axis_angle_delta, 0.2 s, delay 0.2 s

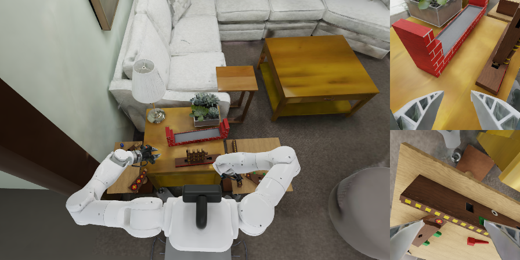R 321 -255 94, 13 -40 -91, 88 47 -8, 83. L 439 265 152, 45 -58 -68, -79 -61 0, 34. Camera -98 8 1389, 50 1 -87, 0 -100 -1

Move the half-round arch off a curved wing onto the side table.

right position: -1.0 -5.1 -1.0; rotation: 0.25 -0.04 -0.97 13.0; gripper: 8.3
left position: 0.0 0.0 0.0; gripper: 3.5
